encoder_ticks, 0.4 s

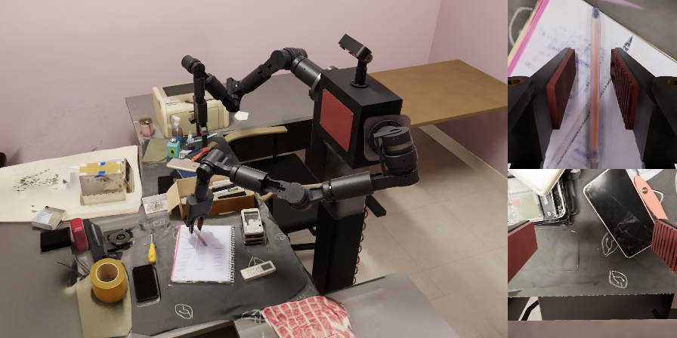R joints -70 60 125 -112 44 142 15, 441 -442 146, 1 -3 -100, 0 -100 3, 86. L joints 12 96 -53 -30 -58 74 31, 596 1 35, 7 -33 -94, -98 -20 0, 28. Camera 869 1408 1282, -29 -77 -56, -94 35 0
1247,2733,3468,775,2548,3662,2224,86,2181,3136,1447,1703,1392,2887,2404,28

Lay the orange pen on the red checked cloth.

1247,2733,3468,775,2548,3662,2224,86,2179,3142,1448,1718,1393,2880,2408,30
